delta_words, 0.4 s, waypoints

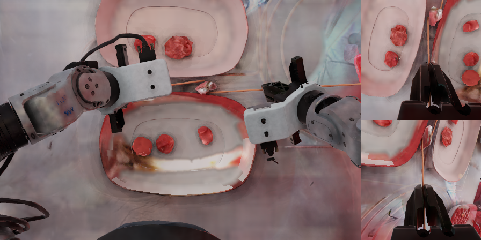R 130 780 133, -42 83 38, -25 -51 83, 2. L -56 785 135, 47 87 17, 18 9 -98, 2. Camera 851, 0 99 11, 100 0 0

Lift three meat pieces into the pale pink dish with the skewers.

R right 3 down 1 cw 1 tipleft 1 close 2 L right 1 down 1 away 3 cw 3 close 2
